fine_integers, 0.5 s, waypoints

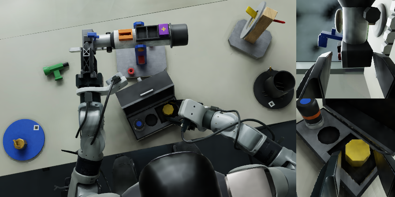R 213 -51 26, 47 73 -50, 85 -53 1, 40. L 378 122 166, 99 -15 -1, -1 1 -100, 50. Camera 77 42 933, 20 -4 -98, -21 -98 0
21293,-5053,2637,-20706,-11546,-12091,3958,37813,12231,16636,-11347,13320,-13001,5037

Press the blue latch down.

19997,-8672,6180,-20340,-12186,-11843,2360,33186,13009,17071,-11385,13399,-12981,4492
